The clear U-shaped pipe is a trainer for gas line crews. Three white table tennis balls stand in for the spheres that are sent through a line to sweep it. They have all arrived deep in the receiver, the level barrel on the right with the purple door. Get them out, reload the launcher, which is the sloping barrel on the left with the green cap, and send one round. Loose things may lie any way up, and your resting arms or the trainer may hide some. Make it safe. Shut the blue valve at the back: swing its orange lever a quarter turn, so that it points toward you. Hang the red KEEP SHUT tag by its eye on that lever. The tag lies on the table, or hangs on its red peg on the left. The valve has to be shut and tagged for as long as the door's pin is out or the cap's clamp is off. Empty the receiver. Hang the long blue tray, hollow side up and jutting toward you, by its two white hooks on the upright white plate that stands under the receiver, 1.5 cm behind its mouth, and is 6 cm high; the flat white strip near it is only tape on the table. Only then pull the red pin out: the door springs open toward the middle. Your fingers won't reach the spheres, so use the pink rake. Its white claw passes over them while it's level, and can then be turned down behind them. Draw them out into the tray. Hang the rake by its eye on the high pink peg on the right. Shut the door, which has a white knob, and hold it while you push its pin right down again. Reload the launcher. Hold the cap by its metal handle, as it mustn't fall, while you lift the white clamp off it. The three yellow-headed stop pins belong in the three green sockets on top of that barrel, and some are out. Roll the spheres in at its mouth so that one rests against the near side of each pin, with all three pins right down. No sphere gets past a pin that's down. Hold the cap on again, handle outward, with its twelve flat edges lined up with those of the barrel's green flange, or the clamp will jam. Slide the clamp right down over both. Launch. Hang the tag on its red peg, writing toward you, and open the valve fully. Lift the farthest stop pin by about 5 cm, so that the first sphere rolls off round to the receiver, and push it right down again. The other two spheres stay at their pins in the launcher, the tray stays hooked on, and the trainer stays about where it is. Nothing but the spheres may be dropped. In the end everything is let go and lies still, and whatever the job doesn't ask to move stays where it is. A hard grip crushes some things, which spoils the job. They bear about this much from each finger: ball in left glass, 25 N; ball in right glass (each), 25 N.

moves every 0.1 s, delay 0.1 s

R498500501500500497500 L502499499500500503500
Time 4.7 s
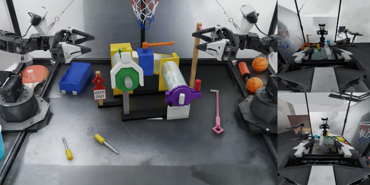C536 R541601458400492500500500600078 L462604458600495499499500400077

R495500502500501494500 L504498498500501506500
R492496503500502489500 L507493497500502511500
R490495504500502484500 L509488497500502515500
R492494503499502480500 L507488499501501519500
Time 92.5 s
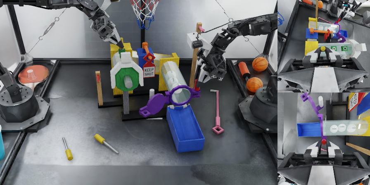C536 R547645460457590494487500599018 L483624490566575493513480403017

L499501498
L499501498
L499501498
L499501498
L499501498
L499501498
hold
R500500500500500500521 L499501498500501500520
R500500500500500500521 L500500499500501500520
R500500501500500500517 L500501499500500500516
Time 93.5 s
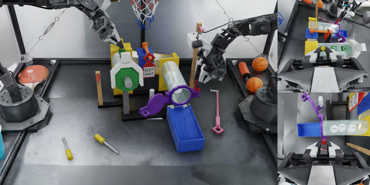C536 R547645460457590494487500599034 L483624489566575493513480403033

hold
hold
hold
hold
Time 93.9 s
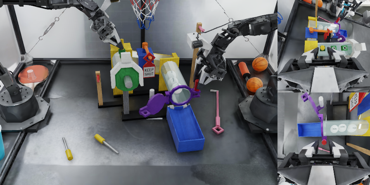C536 R547645460457590494487500599038 L483624489565575493513480403036

R505491501 L495492501
R509481502 L489483501
R514474501502496498500 L480477493502499499500
R516471499504492497500 L475474486503496497500
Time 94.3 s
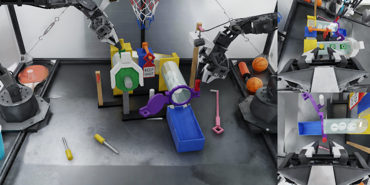C536 R550642460460591494485500599038 L480621488565576492512480403036

R514476499504492497500 L479480485503496497500
R510485497504491496500 L483493476504497497500
R508492495505490495500 L486503469504496496500
R508495493506488494500 L486506463505495495500
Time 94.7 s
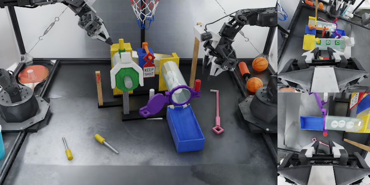C536 R555637460465594494476497597038 L473617482568573499518482403036

R504496494504491496500 L491504475504497497500
R505499492504490495500 L492505476506497497505
R507502491506487493500 L490508474506494497505
R506501491505488495500 L494506476506497497500
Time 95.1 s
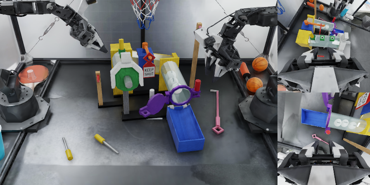C536 R558638457474597496462494592038 L469619470571570508526484405040

R506504490506487494500 L495505476507498497500
R507507489507485493500 L494508478507495497500
R508512486508481491500 L494510470509495496500
R509515486509481491500 L495510468510495495500
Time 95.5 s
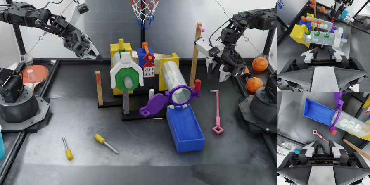C536 R561641453483599500446491583038 L466622460573566516533486407040

R508518488509482491500 L497511467512494495505
R509520489508483491500 L499513467513493494505
R507515493506487493500 L501510475512495495500
R506515494506488493500 L504511477512493494500
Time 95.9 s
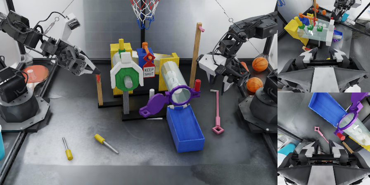C536 R563646449492600506429490570038 L465626448576559527539491409044

R507517494507487493500 L507515476512489493500
R507516494507487493500 L507515474512491494500
R506518494507486493500 L512514474513491492506
R506521495508485493500 L518515476512488490506
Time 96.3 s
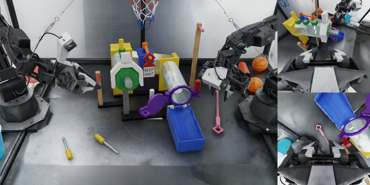C536 R565652447499599513419492558038 L466633440575551543551497414047

R505517496506488495500 L516511482510490491500
R505517498506487495500 L519513486510491491500
R505519500507486494500 L524517488511489490500
R505516500506488494500 L521514491509491492500
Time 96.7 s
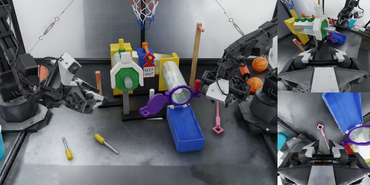C536 R566658446503598519411493546038 L471639435573540556561500421050

R505516501506488495500 L523515496509491492500
R505516503506488495500 L525515501508491491500
R505516503506489495500 L525515504508491492500
R504513503505491496500 L521510506506492493500
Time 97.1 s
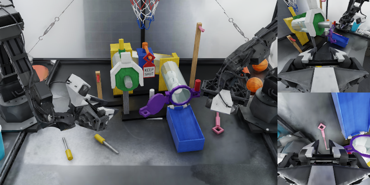C536 R568664446506596526406497533038 L478647432569529566569502427050

R503513503504493497500 L518505509504495495500
R503513503503495498500 L516501510503497496500
R503512503502496499500 L514498512502497497500
R503510503502497499500 L512498510502498497500
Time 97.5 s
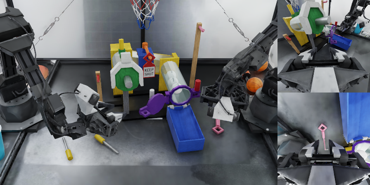C536 R568669447506595530403498526038 L484651435566523571573503432050

R503508502502497499500 L511497508501498497500
R503508502502497499500 L510497508501499497500
R503508502 L510496508501499497500
R502507502 L510496509501498497500
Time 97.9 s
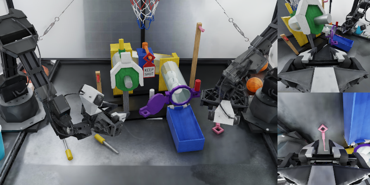C536 R568671447506595531403499523038 L486653436566523572573503432050

R502505502 L509496507501498497500
R502503502 L507495505501499497500
R503501502 L505494504
R503501502 L504494503
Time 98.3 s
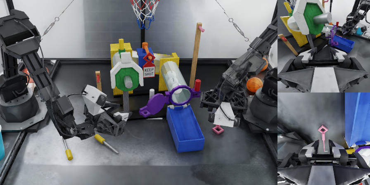C536 R569673447506595531403499522038 L487653437565522573574503433050

R502500502 L503494504
R502500501 L503494504
R502500501 L503494504
R502500501 L503494504
R502500502 L503494504
R502500501 L502494503
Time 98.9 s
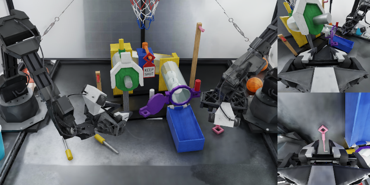C536 R569673447506595532403499522038 L488653437566521572574502433050

L501496502
L501497500
L501497500
L501497500
L501497500
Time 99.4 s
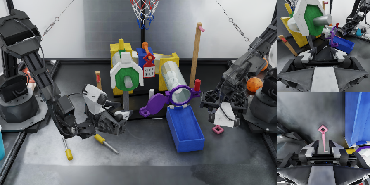C536 R569673447506595532403499522038 L488652438565520573574502433050

L501497500
L501497500
L501497500
L501498500
L501498500
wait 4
R500506503
R501513505500500499500
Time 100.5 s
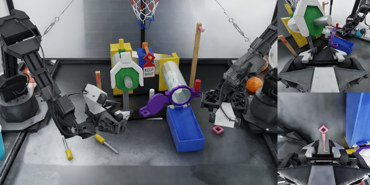C536 R569673448506594532402499522038 L488652438565520573574502433050

R501516506
R501515506
R500513504
R501511504
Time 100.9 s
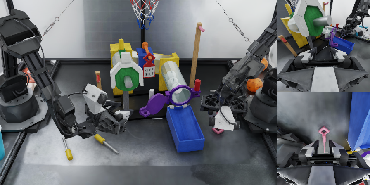C536 R570678449507594532402500521038 L488652438565520573574502433050

R501508503
R501508503
R500508503
R500508504
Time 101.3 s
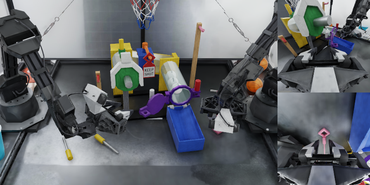C536 R570681449507594532402500521038 L488652438565520573574502433050

R500506503
R501503502
R501502501500501500482
R500501500500501500482
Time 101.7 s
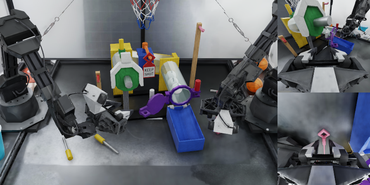C536 R570682450507594532402500522031 L488652438565520573574501433050

R500501500500500500470
R500501500500500500479
R500501500500500500486
R500501500500500500486
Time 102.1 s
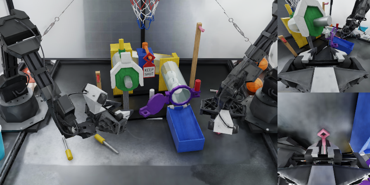C536 R570682450507594532402500522014 L488652438565520573574501433050

R500501500500500500486
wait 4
R501491498
R501481496
R501471480500499500490
R499466465499497501490
R498472456498496501490
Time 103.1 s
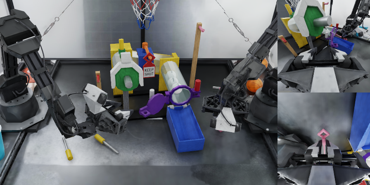C536 R571675445508594534402501521014 L488652438565520573574501433050

R499480456498496501490
R499485456499497501490
R498491470
R497490470499497501490
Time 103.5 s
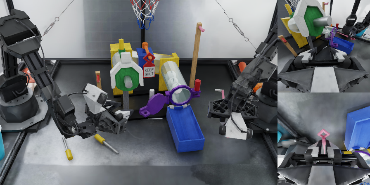C536 R572670431506594533401501516014 L488652438565520573574501433050

R496488466499497501490
R497486458498495501490
R497489470498497501490
R495488471499497501490
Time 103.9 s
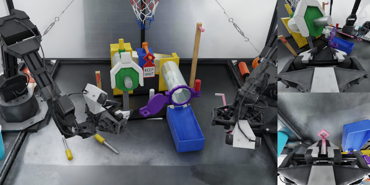C536 R572668422504594533401500512014 L488652438565520573574501433050

R492486466499496501490
R492483458498494501490
R494487470498496501490
R493486471498496501490
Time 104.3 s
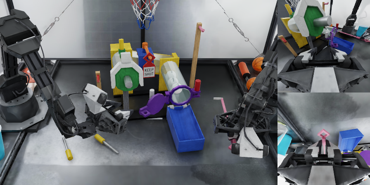C536 R570664410502594534400500506014 L488652438565520573574501433050

R490484467498495501490
R489482459498494501490
R481481462498492500490
R473481467498492500490
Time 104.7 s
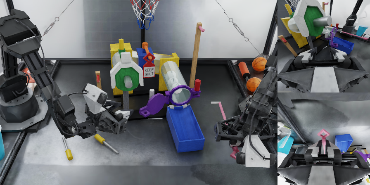C536 R567661399500594534400500499014 L488652438565520573574501433050

R468481472498493501490
R463482481498494502490
R462483489498495502490
R465484493498496501490
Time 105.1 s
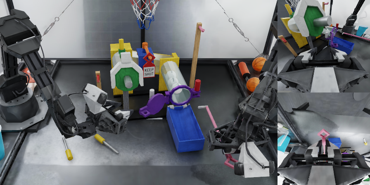C536 R558658392498594534400501491014 L488652438565520573574501433050

R470486495498497501490
R478487496497498502490
R484488501497499502490
R488489505498499502490
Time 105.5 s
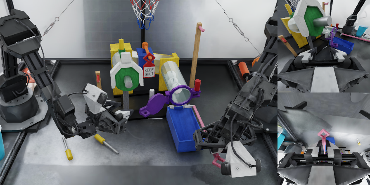C536 R550656391497594533401501487014 L488652438565520573574501433050

R489489507
R490489508497500502490
R491490508497500502490
R492488508497500502490
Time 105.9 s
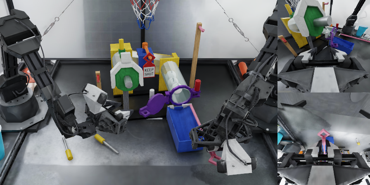C536 R548656393497594534401502487014 L488652438565520573574501433050

R492487508497499502490
R493486507497499502490
R494486504497500502490
R496487502498500502490
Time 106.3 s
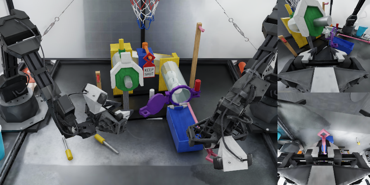C536 R547657395497594533401502487014 L488652438565520573574501433050

R497487501498500502490
R497488501498500502490
R497488500497500502490
R497488500497500502490
R497488500497500502490
R497487500497500502490
R497487501498500502490
R497490501
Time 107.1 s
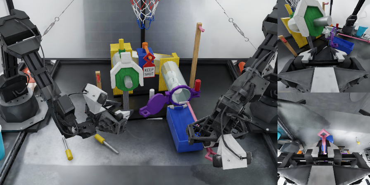C536 R546655395497594533401501487014 L488652438565520573574501433050

R497492500
R497492500
R497492500
R497492500
R497492500
R497492500
R497492500
R498495499
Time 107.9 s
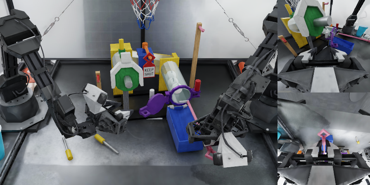C536 R546654396496595532401501487014 L488652438565520573574501433050

R499496498
R499497498
R499497498
R498497498
R498497498
R499498499
R499498499
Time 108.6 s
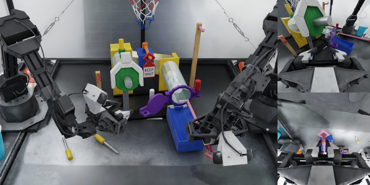C536 R546654396496595532401500487014 L488652438565520573574501433050

R499498499
R499498499
R499498499
R499498499
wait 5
R499499506
R499500513
R498501518
R499503520
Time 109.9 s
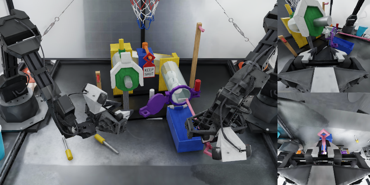C536 R545652398495595531401499487014 L488652438565520573574501433050

R500503520502500499490
R501503518
R501503513
R501502511
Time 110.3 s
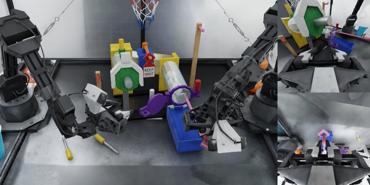C536 R544652404495595532401499487014 L488652438565520573574501433050

R502502511502499499490
R502501511
R502501511503500499490
R501501510503500500490
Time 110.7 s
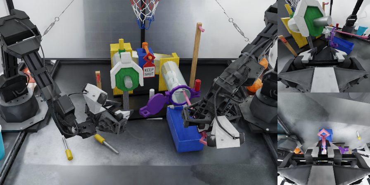C536 R544651406495595532401499486014 L488652438565520573574501433050

R501501510503500499490
R502502508503500499490
R502504506
R503505502
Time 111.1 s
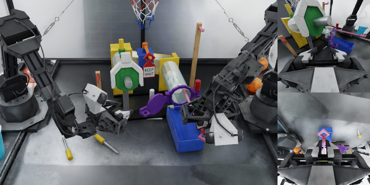C536 R543650408494594534401499487014 L488652438565520573574501433050

R503505502
R503505502
R503505502
R503505502
R503505502
R503505502
R503505502
R503505502
R502504502
R502504501
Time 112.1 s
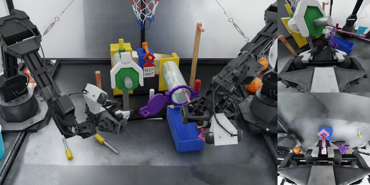C536 R543650409495594534401499487015 L488652438565520573574501433050

R501504500
R501503500
R501503500
R501503500
R501503500
R501503500
R501503500
R500502500
R500502500
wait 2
